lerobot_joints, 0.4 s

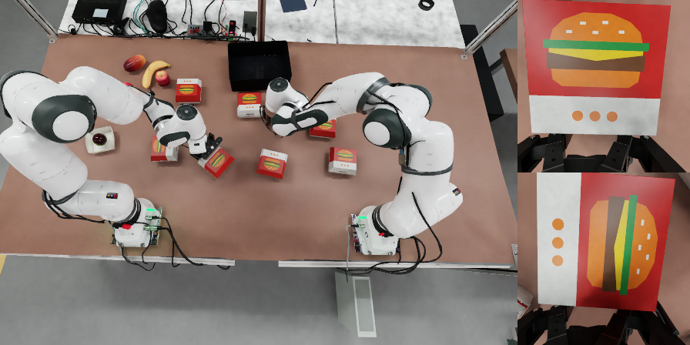R joints 29 39 17 -105 -18 144 105, 448 -65 14, 1 -1 -100, -74 -68 0, 60. L joints -1 15 -35 -152 29 162 63, 302 255 18, -2 0 -100, -82 58 1, 59. Camera -143 -2 1133, 30 0 -95, 3 -100 1
{"right_j1.pos": 28.9, "right_j2.pos": 39.5, "right_j3.pos": 16.7, "right_j4.pos": -105.4, "right_j5.pos": -18.4, "right_j6.pos": 144.0, "right_j7.pos": 105.2, "right_grip.pos": 67, "left_j1.pos": -1.2, "left_j2.pos": 14.8, "left_j3.pos": -34.6, "left_j4.pos": -152.4, "left_j5.pos": 29.2, "left_j6.pos": 162.0, "left_j7.pos": 62.7, "left_grip.pos": 65}

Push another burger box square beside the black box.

{"right_j1.pos": 20.6, "right_j2.pos": 33.5, "right_j3.pos": 22.0, "right_j4.pos": -115.8, "right_j5.pos": -21.3, "right_j6.pos": 146.8, "right_j7.pos": 82.8, "right_grip.pos": 67, "left_j1.pos": -5.2, "left_j2.pos": 8.1, "left_j3.pos": -34.9, "left_j4.pos": -160.0, "left_j5.pos": 22.8, "left_j6.pos": 165.8, "left_j7.pos": 41.2, "left_grip.pos": 65}
